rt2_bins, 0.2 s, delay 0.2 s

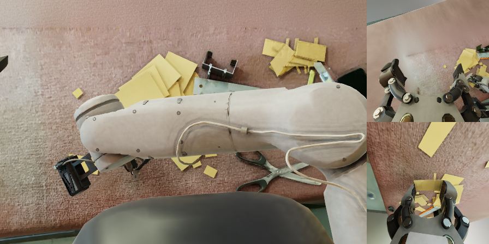R 321 122 43, 5 5 -100, 89 45 7, 62. L 459 344 262, 81 -21 -55, -27 -96 -2, 121. Camera 184 3 928, 21 -1 -98, -3 -100 0

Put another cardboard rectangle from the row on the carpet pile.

0 121 150 126 129 125 147 129 128 128 128 128 128 128 0
